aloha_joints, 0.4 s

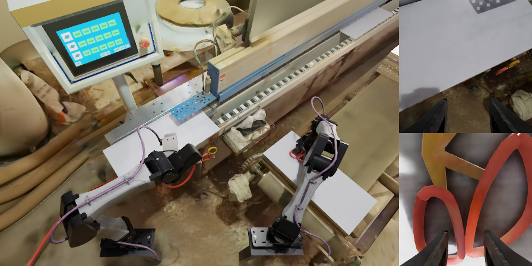R joints -30 139 108 -62 -1 27, 392 -520 113, -4 3 -100, -83 -56 1, 30. L joints -57 79 76 -63 -38 -61, 253 106 372, 69 8 -72, 19 -98 7, 36. Camera -137 14 1123, 55 -1 -84, -1 -100 0
[-0.992, 1.386, 1.325, -1.100, -0.668, -1.067, 0.40, -0.515, 2.425, 1.884, -1.076, -0.012, 0.467, 0.34]

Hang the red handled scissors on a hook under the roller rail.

[-0.992, 1.386, 1.325, -1.100, -0.668, -1.067, 0.40, -0.496, 2.347, 1.883, -1.124, 0.052, 0.127, 0.34]
